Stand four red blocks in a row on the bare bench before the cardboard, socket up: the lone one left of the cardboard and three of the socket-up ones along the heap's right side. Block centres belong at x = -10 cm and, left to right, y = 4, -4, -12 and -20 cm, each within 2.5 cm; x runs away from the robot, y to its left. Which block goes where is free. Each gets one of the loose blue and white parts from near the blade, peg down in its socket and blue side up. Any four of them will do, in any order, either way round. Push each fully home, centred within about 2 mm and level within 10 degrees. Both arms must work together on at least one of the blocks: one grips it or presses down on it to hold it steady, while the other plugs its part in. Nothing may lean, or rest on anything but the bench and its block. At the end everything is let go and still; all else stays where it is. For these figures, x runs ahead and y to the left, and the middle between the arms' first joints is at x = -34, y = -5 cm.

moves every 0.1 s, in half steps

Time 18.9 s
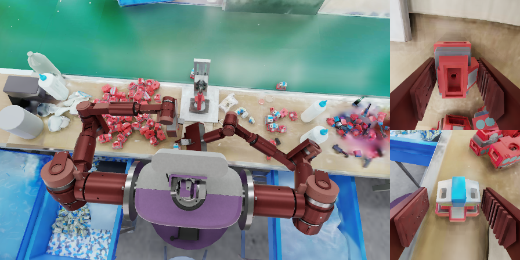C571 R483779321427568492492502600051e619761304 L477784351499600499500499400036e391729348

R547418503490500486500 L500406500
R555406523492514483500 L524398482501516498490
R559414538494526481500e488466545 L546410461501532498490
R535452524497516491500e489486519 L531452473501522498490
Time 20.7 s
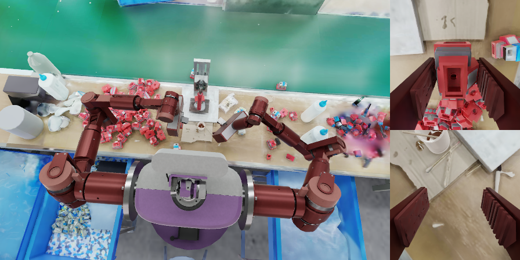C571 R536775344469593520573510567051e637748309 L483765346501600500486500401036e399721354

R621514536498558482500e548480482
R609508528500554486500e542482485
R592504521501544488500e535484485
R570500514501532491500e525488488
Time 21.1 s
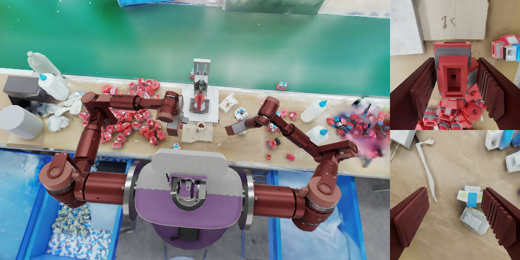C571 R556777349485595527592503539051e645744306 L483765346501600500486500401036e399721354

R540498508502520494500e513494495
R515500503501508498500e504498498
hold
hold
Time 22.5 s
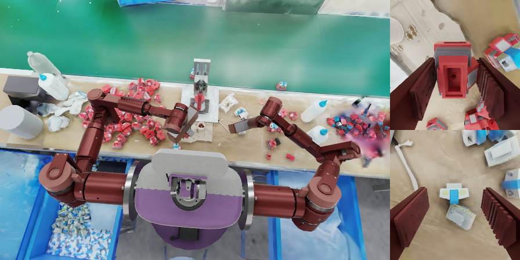C571 R561777351490595529595500531051e647743305 L493772336501600500435501424036e406717355

L532528456502564501490e534482506
L528528456502564501490e535482505
L525528456500562500490e531484504
L520528460500556500490e529484503
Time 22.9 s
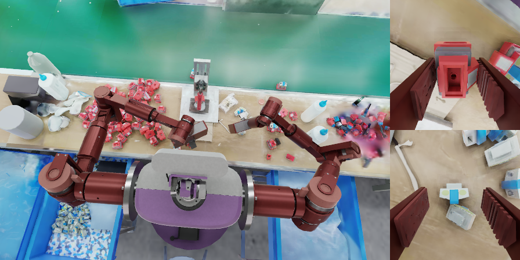C571 R561777351490595529595500531051e647743305 L498778327501600500407501463036e413714356

L516526465501550503490e528486502
L512520472501542503490e523488501
L507514478500530500490e516492501
L503508488500516500490e506496502
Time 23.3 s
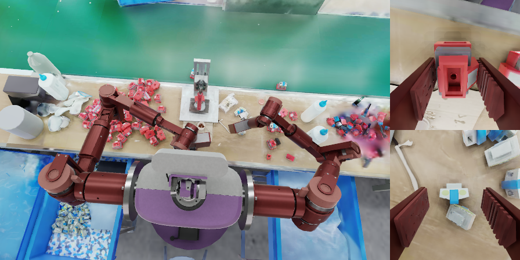C571 R561777351490595529595500531051e647743305 L500782321500600500401500489036e417712357

L501504496e503498499
hold
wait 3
R498510499503498499500 L500504500
R498518499504496501500 L500510500
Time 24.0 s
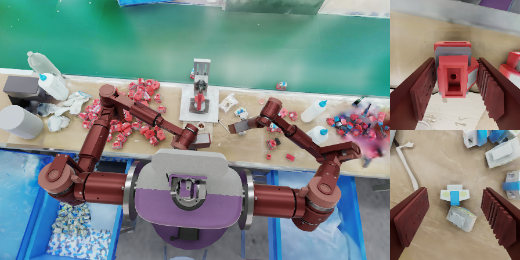C571 R560777351489595531595500532051e647744304 L500783321500600500400500491036e417712357

R500522500e498526467 L500508500
R501524503502498501500e493530468
R497526501 L500506500
R498524503 L500510500
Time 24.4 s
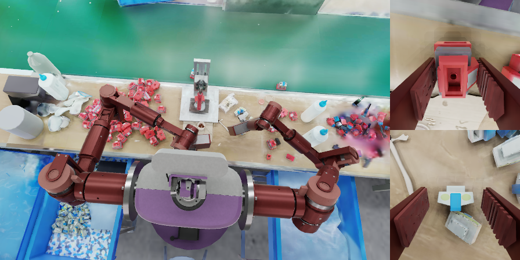C571 R560782351488594532594501533051e647748299 L500784321500600500400500491036e418712356

R498520503 L500512500e496522492
R499516502 L500512500e496524492
R500510500500500500472e493512488 L498508499500500500516
R500504500500500500472e494510491 L500502500500500500516
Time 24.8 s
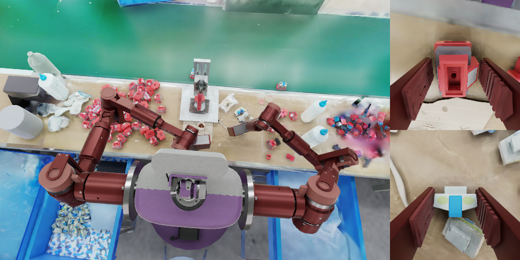C571 R560785351488594532594500533037e647749297 L501786321500600500400500491047e417715355

R498500499500500500487 L500500500500500500508
R500500500500500500487
R500500500500500500487
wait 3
R500472500496500499490 L500454500
R500446500492500497490 L500406500
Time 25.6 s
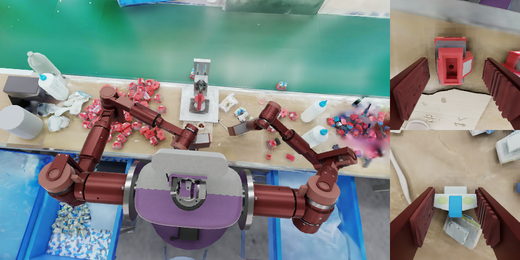C571 R561782351490595529594500533036e645749300 L500780321499600500400499491051e416713356

R493434500491502499490 L477398516496486495513
R486434495489506502490 L453410531494470491513
R469432486490512510490e445508538 L435424543494464491500
R454432478490516518490e439514529 L428432545492464490500e399506496
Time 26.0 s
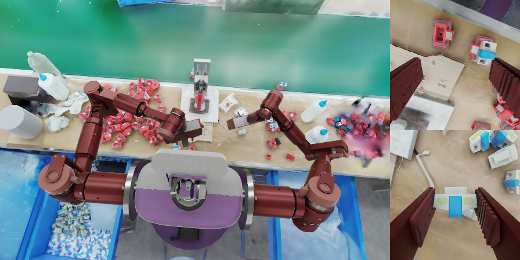C571 R558769350488596524596505528036e637748309 L492763326505600497404504474064e406708359

R470464484487556523490 L455462527496480495500e440516493
R491492496484592523490 L487492508498494499500
R498500499491556513490 L501500498
R497500498498512503490e500500500
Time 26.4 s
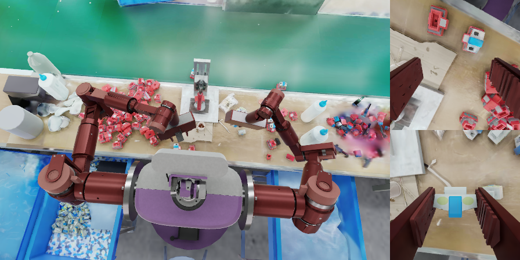C571 R553765348484596522597520484036e628753308 L486758330507600496406505465064e398710358

Re508494503
hold
hold
hold
L500504524498484496500e481506496
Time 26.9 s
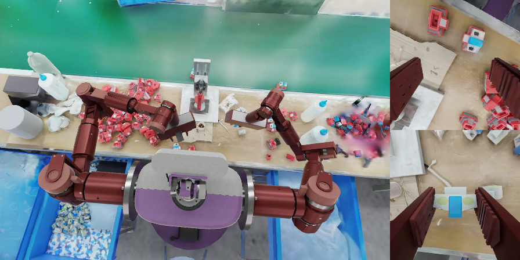C571 R553765348484596522597520484036e628752309 L487758330508600495407506463064e396711357

L496516591488444489500e432522483
L469536677478398483500e379538464
L413558738475370480500e346544441
L350572756478366483500e343538425
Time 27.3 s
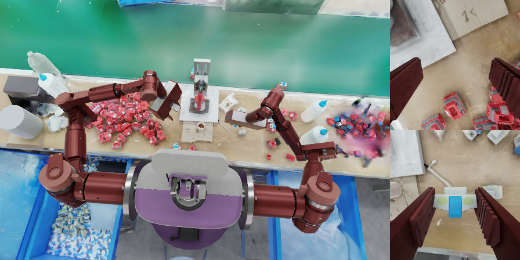C571 R553765348484596522597520484036e628752309 L476767369526596493459505409064e374717350

L320570718483384489500e368524424
L359550636491424496500e415512447
L439520550497470498500e467504477
L487504508
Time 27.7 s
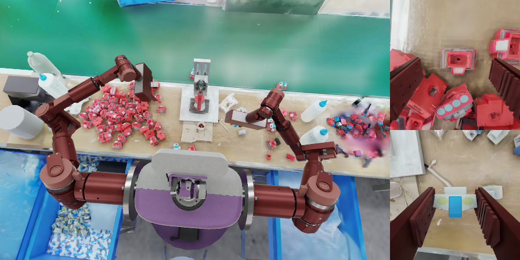C571 R553765348484596522597520484036e628752309 L453775393531595501505500400064e358720340

hold
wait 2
R497502501e501500498
R488506497498504506490e505500496
R472512491494508513490e507502493
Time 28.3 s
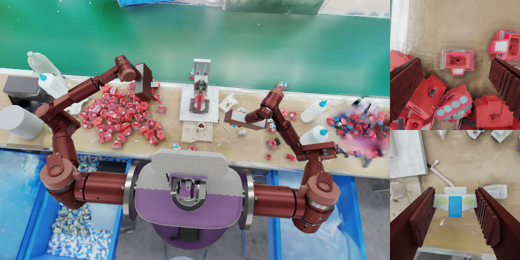C571 R551765348481596521596523481036e629752309 L453775393531595501504500400064e358720340

R459518486492512516490e509502494
R446522480486516520490e510502492
R438526474481518524490e512502489
R430526467478522529490e517502485
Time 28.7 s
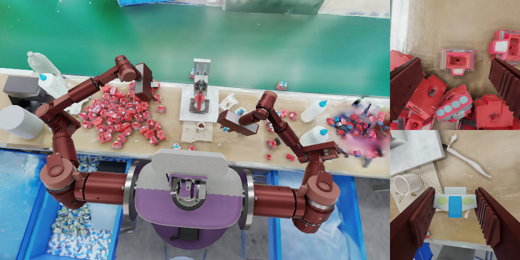C571 R539770343468594514587535466036e631753307 L453775393531595501504500400064e358720340

R427526462473528530490e518502484
R424524455467530531490e518502484
R424520451461532532490e520502482
R426516449455536530490e520502482
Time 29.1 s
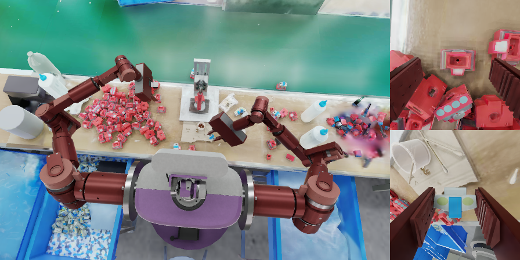C571 R523774334448586500566540437036e635753303 L453775393531595501504500400064e358720340

R430510450452538528490e518502484
R435504453450538527490e520500482
R442502461450538524490e520500482
R450500466449538521490e518500484
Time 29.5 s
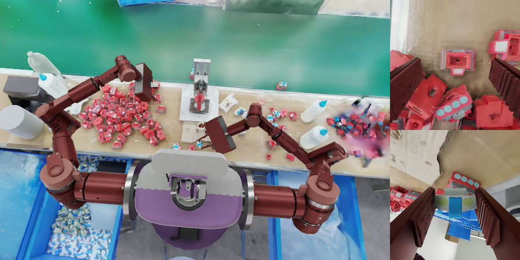C571 R509775325431572488537521410036e639753300 L453775393531595501504500400064e358720340

R458496474450534519490e518500484
R465496481454532515490e515500486
R470496487460528512490e512500489
R477496491467522509490e511498491
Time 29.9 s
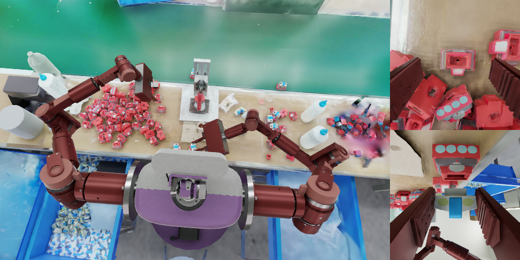C571 R502774321422560484517496402036e642753297 L453775393531595501504500400064e358720340

R486498495476516508490e507498493
R492500497487510505490e506500495
R498500499494504501490e501500498
hold
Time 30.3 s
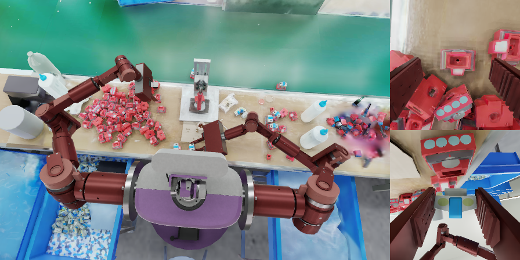C571 R501774320418556484509485402036e643753296 L453775393531595501504500400064e358720340

hold
hold
hold
R498506499e499500502
R499516497498502496490e498502499
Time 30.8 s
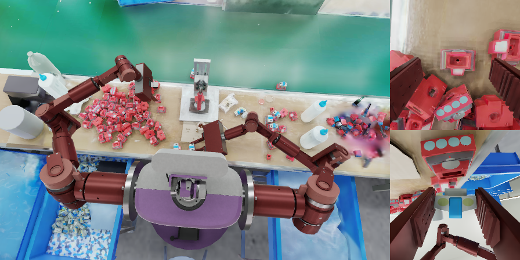C571 R501775320419556484509484402036e643753296 L453775393531595501504500400064e358720340

R501518496e497502501
R499508497e500500500
hold
hold
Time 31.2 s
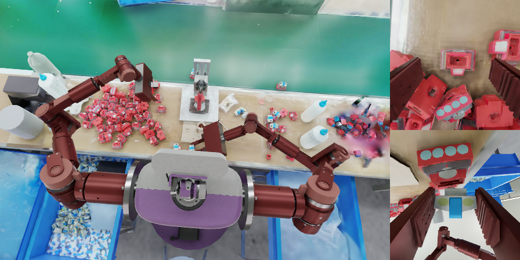C571 R501776320419557484508483402036e643753296 L453775393531595501504500400064e358720340

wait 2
R498504503e498502499
R494514508502502504490e500504493
R494516508504502505490e502506489
R498510503e500504493
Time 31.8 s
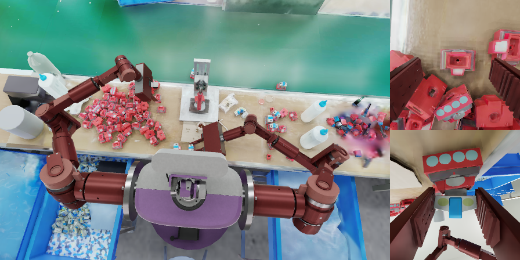C571 R500778321418555485508485401036e643754295 L453775393531595501504500400064e358720340

hold
hold
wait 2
R502500501506500509490 L506508499500502500500
R502498501510498517490 L512514496500506500500
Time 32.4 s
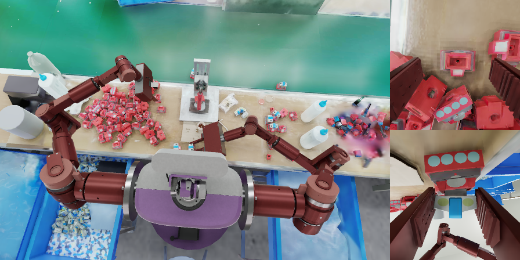C571 R500779322416553487508488401036e644755293 L454775393531595501504500400064e358720340

R503500499505500511490e492530448 L511518498
Re479532459 L511520498
R501502498505500511490 L508522498
R502504497509498518490 L504524501
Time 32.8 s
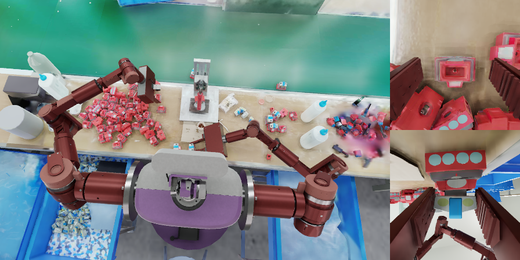C571 R500779321412546488510495401036e643760283 L456780392531595500502500400064e359722340

R505508496508498520490 L502524501
R505508496510498521490e494522438 L503524499
R502506497505500511490e489518456 L503520499
R499504497 L503518499
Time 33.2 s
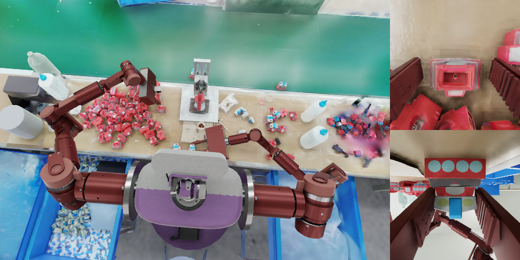C571 R501779321407536490511501401036e642763273 L457784392531595500502500400064e360723339

R500502500500500500517 L503510499500502500470
R500500500500500500517 L500504500500502500470
R500500500500500500507 L500500500500500500487
L500500500500500500487
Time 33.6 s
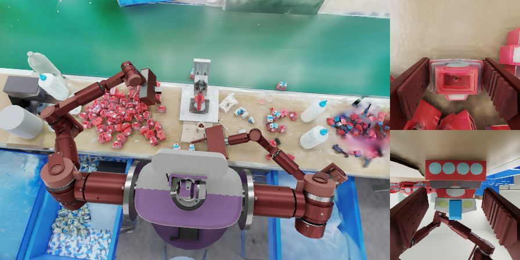C571 R501780321407537490511501401052e643762274 L457785392531595500501500400047e360723340

L500500500500500500487
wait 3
R532464503 L500452500
R563430507 L500406500
R559414523514492493500 L516398477499498504490
R542408534526484486500 L528410449497498508490
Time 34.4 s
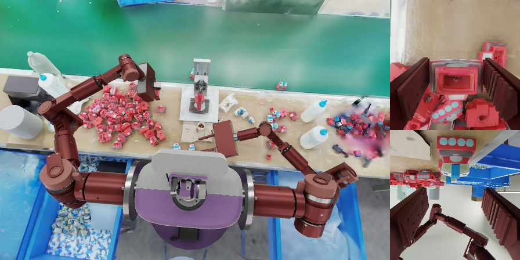C571 R511767323409541488516506401052e649756278 L458769389529596499503499400047e361718343

R537402542530484484500 L536422433498500506490
R538404540528484483500 L540428428501498506490
R536404539528482483500 L541432426501498506490
R536404539527482482500 L541432426
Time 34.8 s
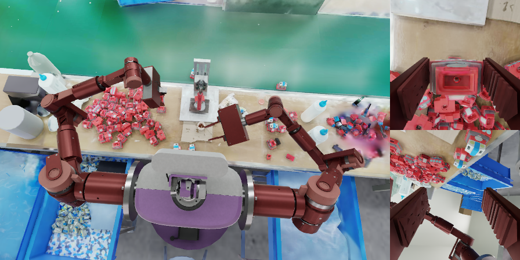C571 R519747331417554486530523407052e650746298 L466754373525597499505498400047e366712348

R536402539527484482500e473450593 L541430426502498501490
R536400539527486482500e461454589 L539430425
R519442522517492490500 L523460455
R503482507505498496500 L508490488
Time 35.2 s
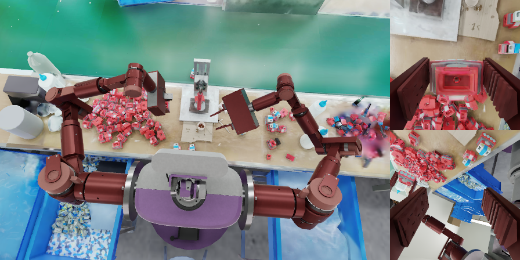C571 R524731337424563489540532414052e645738312 L473743361525597500505499400047e372708352

hold
hold
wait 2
R502508504503498499500e501502498
R507528514510498492500e497502501
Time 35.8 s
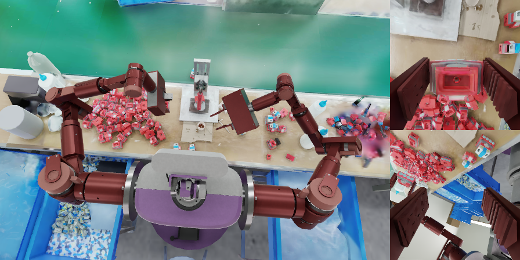C571 R524731337424564489540533415052e645738312 L473744361525597500505499400047e372708352

R515554532518496481500e493500507
R525576546526494472500e488500511
R534590557531492465500e486502510
R548598564534488458500e484502513
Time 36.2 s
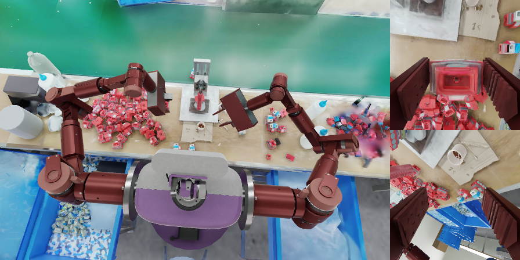C571 R529747346438579499551539423052e643738314 L473744361525597500505499400047e372708352

R561598570534486453500e483500515
R573594574535484449500e483500515
R582584575533484445500e480500515
R587568571528486444500e479500517
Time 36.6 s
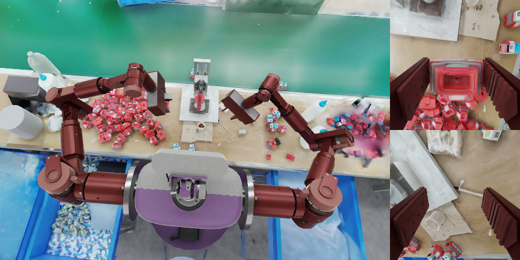C571 R547768364475595518575530442052e639738317 L473744361525597500505499400047e372708352

R587550564524486446500e480500515
R584534555519488450500e483498515
R575522546514490454500e484498513
R562512537511492462500e485498512
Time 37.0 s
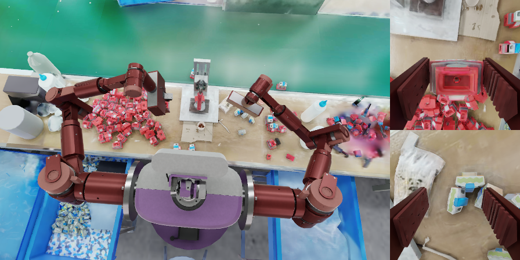C571 R564775375508595530587508452052e635738320 L473744361525597500505499400047e372708352

R544504525506496473500e490500508
R527502514504498483500e495500504
R508500506502498494500e499500502
hold
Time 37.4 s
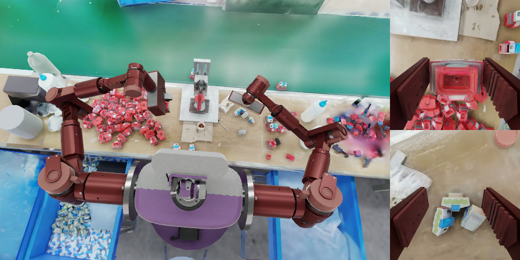C571 R569776378517593533588500453052e634738321 L473744361525597500505499400047e373708353

hold
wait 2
L515508496500498500490e509498504
L556528482503496499490e536496515
L605556460503494499490e572492525
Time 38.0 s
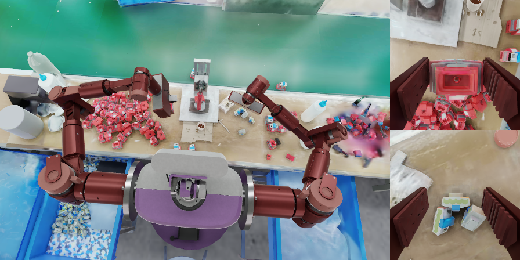C571 R569776378517593533588500453052e634738321 L481748359525597502509499400047e378707354

L641580431504494498490e602490531
L655594404503496495490e622488527
L647602380502500494490e631486521
L625604370502504494490e630484511
